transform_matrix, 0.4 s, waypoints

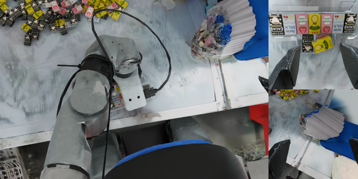R 165 -287 218, 76 29 -58, 35 -93 0, 82. L 237 18 32, -18 9 -98, -9 99 11, 52. Camera 98 24 834, 15 -4 -99, -24 -97 0
right matrix: 0.538 0.355 0.764 0.165 0.203 -0.935 0.291 -0.287 0.818 -0.002 -0.575 0.218; gripper: 0.082
left matrix: -0.980 -0.087 -0.178 0.237 -0.105 0.990 0.093 0.018 0.168 0.110 -0.980 0.032; gripper: 0.052

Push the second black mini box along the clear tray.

right matrix: 0.538 0.355 0.765 0.165 0.203 -0.935 0.291 -0.287 0.818 -0.001 -0.575 0.218
left matrix: -0.981 -0.088 -0.174 0.235 -0.106 0.990 0.096 0.019 0.164 0.112 -0.980 0.027; gripper: 0.053
